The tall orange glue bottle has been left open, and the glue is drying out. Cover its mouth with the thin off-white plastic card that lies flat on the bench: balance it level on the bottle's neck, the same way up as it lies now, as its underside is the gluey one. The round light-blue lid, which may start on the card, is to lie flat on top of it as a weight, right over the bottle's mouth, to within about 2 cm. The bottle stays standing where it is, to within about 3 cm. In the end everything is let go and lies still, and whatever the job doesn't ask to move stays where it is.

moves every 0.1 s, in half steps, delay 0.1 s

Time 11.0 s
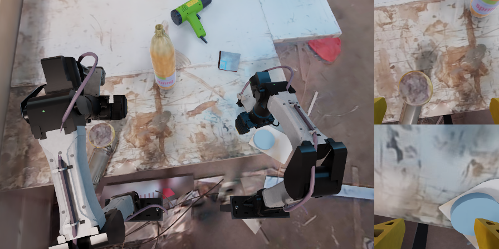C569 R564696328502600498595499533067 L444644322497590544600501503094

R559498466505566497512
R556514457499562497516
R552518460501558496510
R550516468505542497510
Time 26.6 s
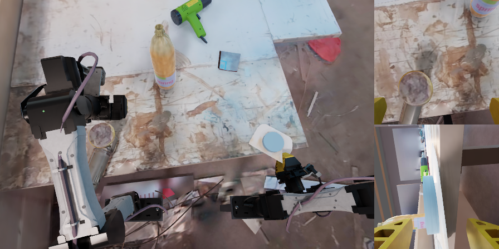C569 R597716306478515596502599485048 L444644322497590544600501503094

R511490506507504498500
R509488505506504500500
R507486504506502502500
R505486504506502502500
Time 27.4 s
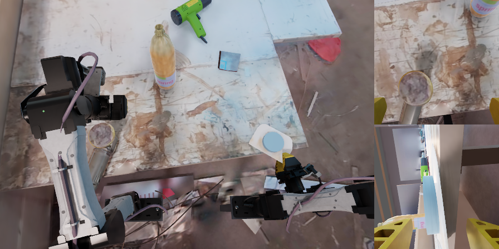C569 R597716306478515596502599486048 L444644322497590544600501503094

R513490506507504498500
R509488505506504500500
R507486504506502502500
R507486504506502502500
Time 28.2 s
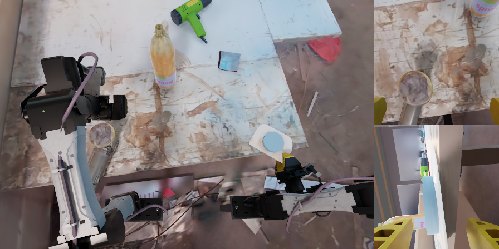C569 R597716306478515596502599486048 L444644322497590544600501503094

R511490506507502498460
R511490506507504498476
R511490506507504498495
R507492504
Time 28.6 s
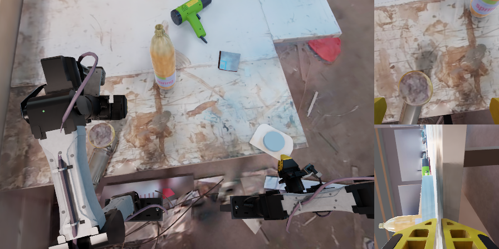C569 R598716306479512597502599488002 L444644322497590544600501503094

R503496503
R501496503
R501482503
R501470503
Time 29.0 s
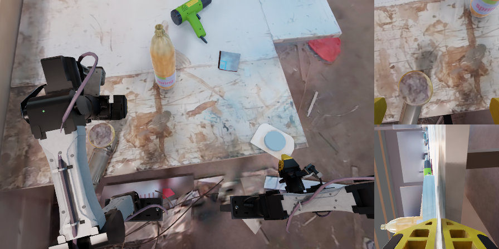C569 R598715306480512597502599488001 L444644322497590544600501503094

R503452503
R503442505501498498500
R501428511501496498500
R499420516501494498500
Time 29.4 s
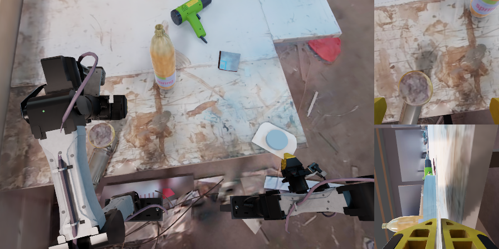C569 R598708307479514597506599487001 L444644322497590544600501503094

R492408533501484504500
R488402544500476513500
R486400558499470516500
R496398566500470513500
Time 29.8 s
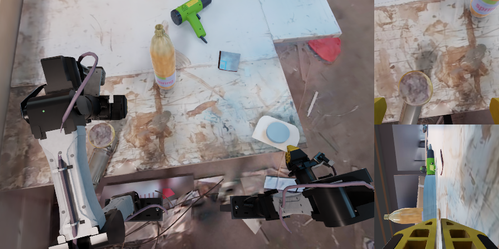C569 R596695313466516593511599487001 L444644322497590544600501503094

R487394567500470515500
R477394566499470516500
R462396561501470517500
R452394558501470517500
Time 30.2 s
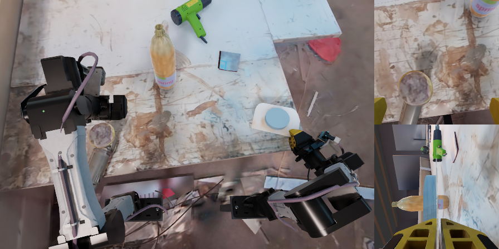C569 R593682324450516585515598490001 L444644322497590544600501503094

R440396550496472520500
R433398546490474518500
R424402541488478517500
R422404540492482512500
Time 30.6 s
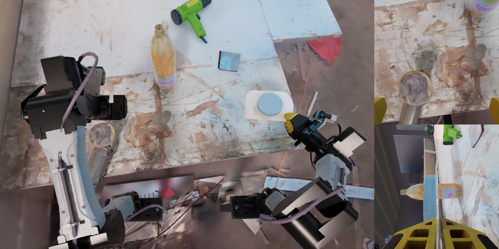C569 R582669332437515577515599493001 L444644322497590544600501503094

R420408535491492514500
R421416532489502515500
R424424528491508520500
R428436528494510525500
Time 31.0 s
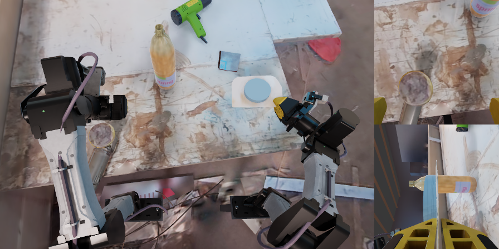C569 R568655338433512573515599498001 L444644322497590544600501503094

R428444530493506527500
R423446532493502527500
R410432539494500519500
R402416545496500513500
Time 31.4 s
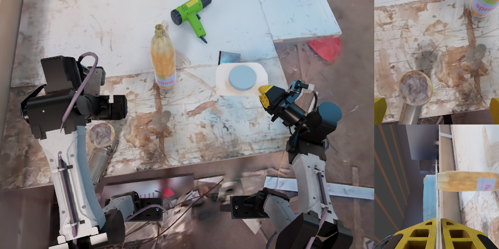C569 R553647342429506571506600497001 L444644322497590544600501503094

R400396552500502506500
R399384554505506504500
R398390558506508502500
R397394562506510502500
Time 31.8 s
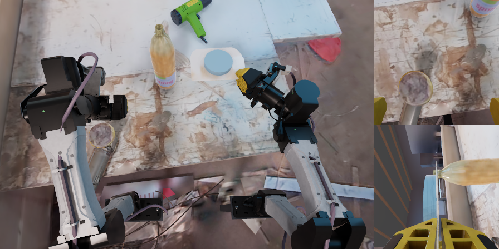C569 R533635350426507567505600495001 L444644322497590544600501503094

R397404568505514504500
R397412574507516504500
R398430583505522504500
R400446592505524504500
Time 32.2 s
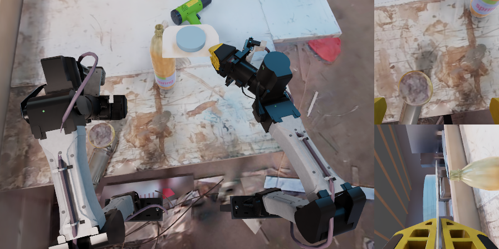C569 R512625361428507569506600495001 L444644322497590544600501503094

R409466595505520504500
R419478596503512503500
R436488583503506505500
R442490565505502506500
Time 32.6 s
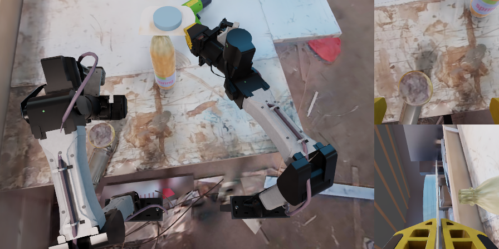C569 R497627378432509573507600494001 L444644322497590544600501503094

R456496541506498506500
R466496523508498507500
R479484508506498506500
R484472499506498506500
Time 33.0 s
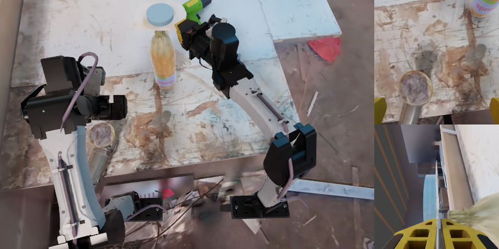C569 R493632385432509573507600494001 L444644322497590544600501503094

R487466496506498506500
R487464494506498506500
R489464494506498506500
R487464494506498506500
R489464494506498506500
R489464494506498506500
R489464494506498506500
R489464494506498506500
R489464494506498506500
R490468497506498506500
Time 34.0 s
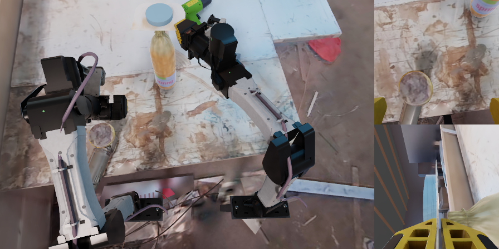C569 R492631384432508573506600495001 L444644322497590544600501503094

R492480498
R496492499
hold
hold
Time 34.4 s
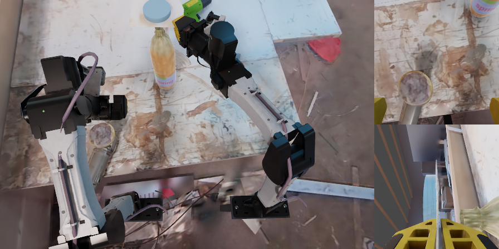C569 R491628384431505573505600497001 L444644322497590544600501503094

hold
R499504491
R497510482
R498518474
R500532466
R506530462
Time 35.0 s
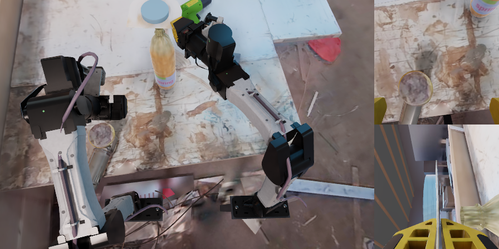C569 R489632383431506572505600497001 L444644322497590544600501503094

R511514459
R513506466
R513512473
R513518479
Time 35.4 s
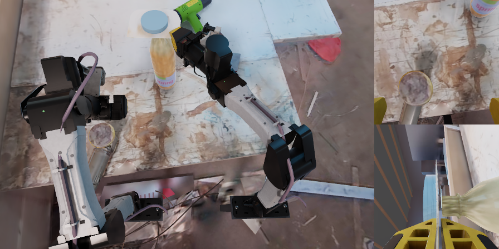C569 R489635379431505572504600497001 L444644322497590544600501503094

R512522483
R512508487
R515502492
R515500492
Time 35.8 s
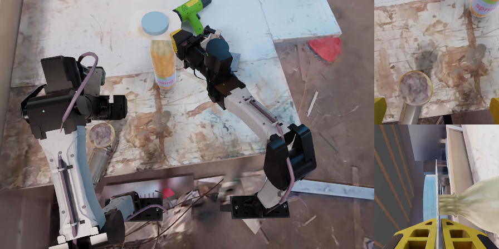C569 R489636379431503573503600498001 L444644322497590544600501503094

R513500492
R511500491
R511500491
R511500491
R511500491
R511500491
R509500492
R506502494
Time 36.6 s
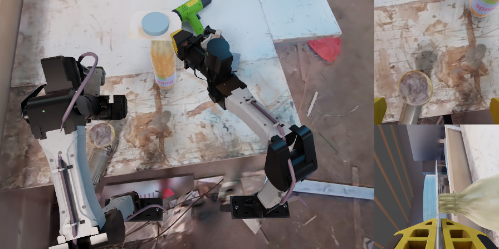C569 R490636378431505573504600497001 L444644322497590544600501503094

R506502495
R506502495
R506502495
R506502495
R508502496
R505502497
R504502499
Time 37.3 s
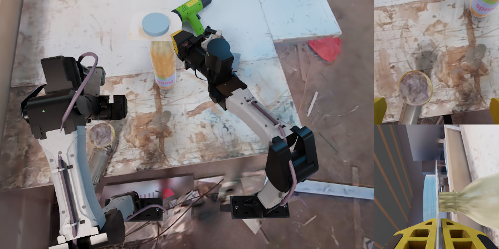C569 R490636378431505573504600497001 L444644322497590544600501503094

R504502499
R504502499
R504502499
R504502501
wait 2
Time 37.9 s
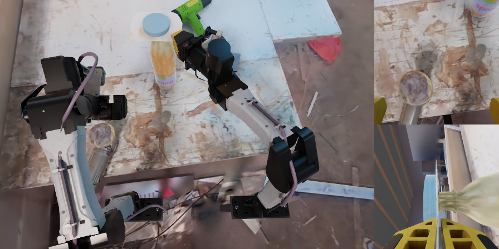C569 R490636378431505572504600497001 L444644322497590544600501503094

hold
R508496500
R515492500
R521490498
R523488499
R514496496
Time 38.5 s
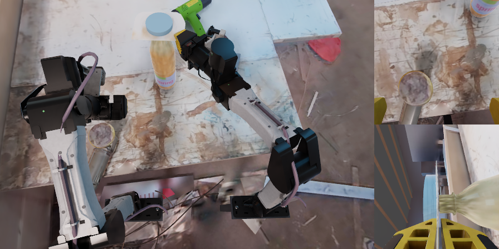C569 R494635378432506573504600496001 L444644322497590544600501503094

R506504495
R493504496
R486502498
R488502498
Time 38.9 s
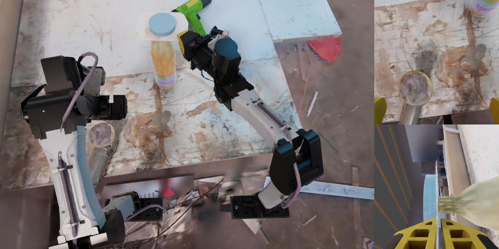C569 R495636378432506573504600496001 L444644322497590544600501503094

R488502498
R490502499
R490502499
R490502499
R490502499
R490502499
R493502502
R493502502
R493504502
R493504502
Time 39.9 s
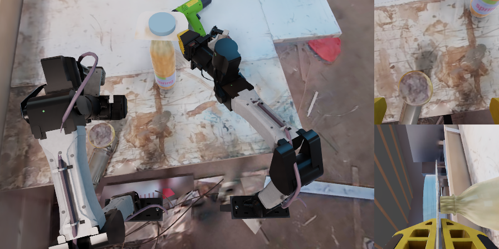C569 R495635378432505573504600497001 L444644322497590544600501503094

R493504502
R493504502
R493504502
R493504502
R495504503
R497504503
R499504504
hold
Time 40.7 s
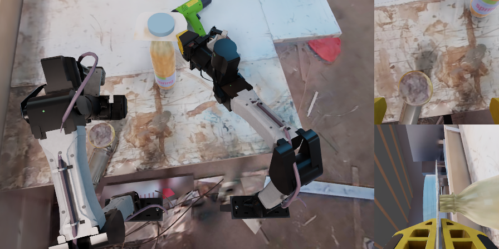C569 R494636378432505573504600497001 L444644322497590544600501503094

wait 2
R499500502500500500540
R499500502500500500540
R499498502500500500528
R500496500500500500507
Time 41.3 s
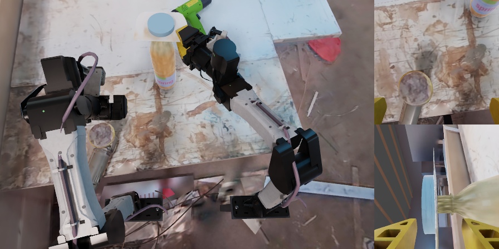C569 R494636378432506573504600496043 L444644322497590544600501503094

R500494500
R500494500
R500494500
R500494500
R512494487500500500512
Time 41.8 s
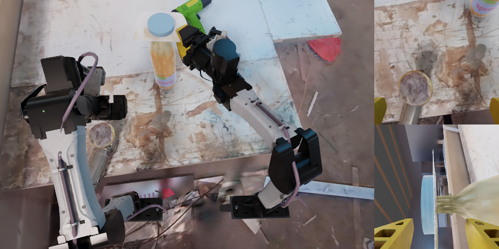C569 R494636378432506573504600496046 L444644322497590544600501503094

R525494474500500500512
R547494452500500500513
R565490428502500501508
R576478419
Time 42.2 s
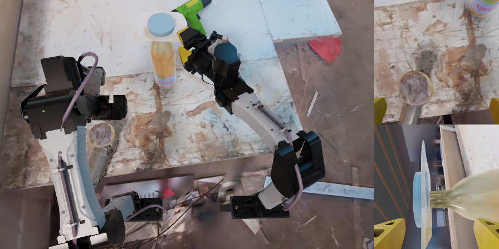C569 R497639373431509572506600494065 L444644322497590544600501503094

R582474419505500504500
R570482432
R558492443
R537502461
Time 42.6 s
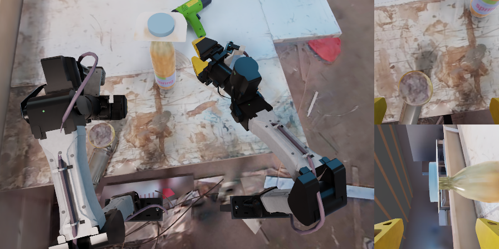C569 R508634363432505573504600497065 L444644322497590544600501503094

R522506476
R513508485
R514508488
R514510488
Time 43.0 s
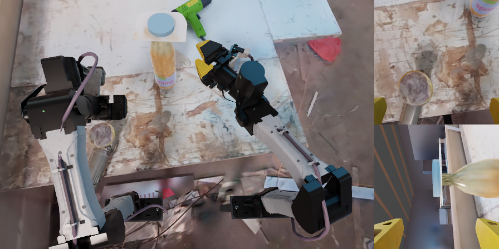C569 R509634361431504572504600497065 L444644322497590544600501503094

R514508488
R514508490
R514508490
R514508488
R514508488
R514508488
R514506490
R514506490
R513502492
R511502491
R511502491
R511502493
R511504493
R511502493
R511504493
R511502493
R511502493
R511502493
R511502493
R511502493
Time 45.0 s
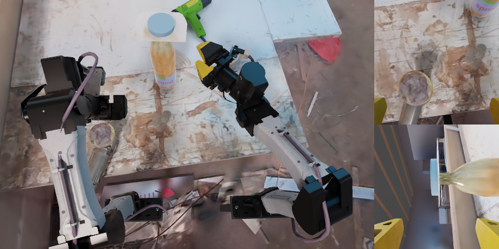C569 R509635360431505572504600497065 L444644322497590544600501503094

R508500494
R505500497
hold
hold
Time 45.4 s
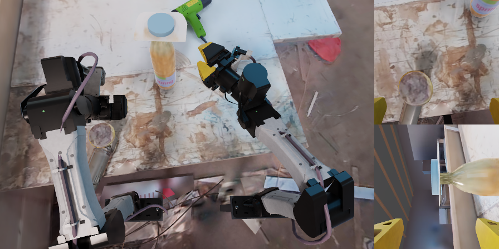C569 R510635360431505572504600497065 L444644322497590544600501503094

hold
R500504500
hold
hold
hold
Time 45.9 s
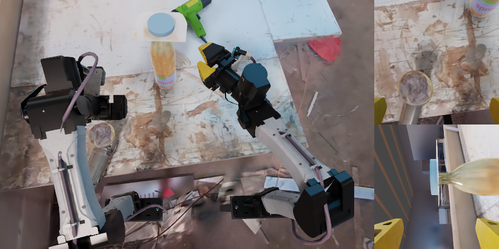C569 R510635360431505572504600496065 L444644322497590544600501503094

done
